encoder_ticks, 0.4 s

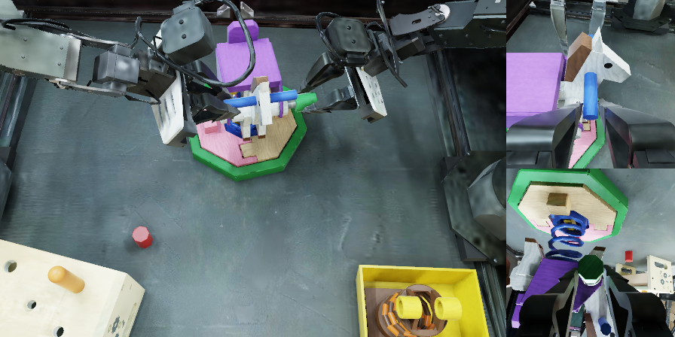R joints -39 -12 46 66 36 -103, 130 -117 144, -10 74 -67, -97 -23 -11, 26. L joints 7 -5 31 28 10 -30, 77 1 201, 18 -80 -57, -98 -22 0, 13. Camera -261 -11 699, 44 -4 -90, 1 -100 5
1602,1913,2574,2801,2463,873,26,2130,1986,2401,2365,2166,1702,13

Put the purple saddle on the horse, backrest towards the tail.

1630,1928,2548,2801,2444,892,0,2130,1986,2401,2365,2167,1702,0
